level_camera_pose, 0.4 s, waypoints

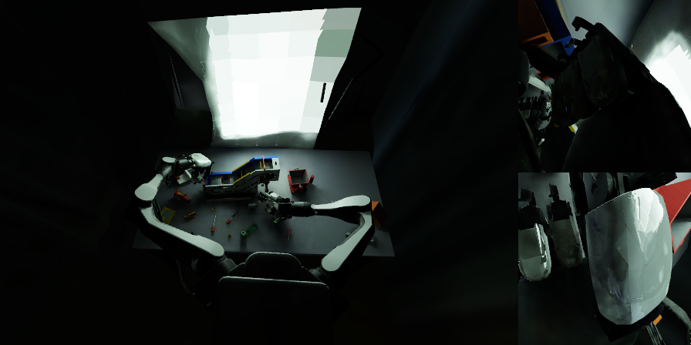R 62 1159 609, -37 18 91, -26 -96 9, 0, tips 31 83 69, 33 58 72, 27 73 8, 43 70 -3, 56 69 -17. L -246 1117 662, 35 84 -41, 50 20 84, 0, tips 28 -81 75, 28 -54 77, 22 -72 16, 38 -71 6, 54 -70 -5. Camera 1221, 1 84 54, 100 -2 0
R515790402463518591474404509000t500500500i500500500m500500500r500500500l500500500 L439779416535584459550520584000t500500500i500500500m500500500r500500500l500500500

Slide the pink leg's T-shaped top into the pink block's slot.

R515789406462518591475404509000 L439780415534584458551521584000t500499500
